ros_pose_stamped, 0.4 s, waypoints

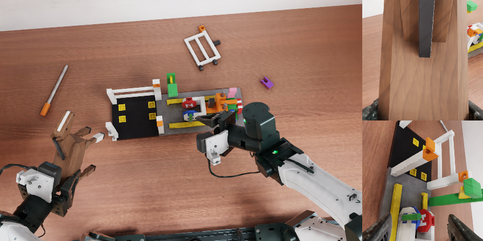R 292 -21 148, 43 75 -49, 70 6 71, 49. L 189 307 218, 80 -39 -45, -44 -90 0, 52. Camera 49 61 910, 33 -4 -94, -8 -100 1
right_pose: {position: {x: 0.2923, y: -0.0210, z: 0.1483}, orientation: {x: -0.468, y: -0.727, z: -0.502, w: 0.025}}
right_gripper: {position: 0.0485}
left_pose: {position: {x: 0.1894, y: 0.3070, z: 0.2184}, orientation: {x: 0.830, y: -0.192, z: 0.510, w: 0.118}}
left_gripper: {position: 0.0520}

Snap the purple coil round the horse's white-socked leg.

right_pose: {position: {x: 0.3651, y: -0.1276, z: 0.1592}, orientation: {x: -0.648, y: -0.568, z: -0.501, w: 0.082}}
right_gripper: {position: 0.0475}
left_pose: {position: {x: 0.1894, y: 0.3071, z: 0.2183}, orientation: {x: 0.830, y: -0.192, z: 0.510, w: 0.119}}
left_gripper: {position: 0.0378}
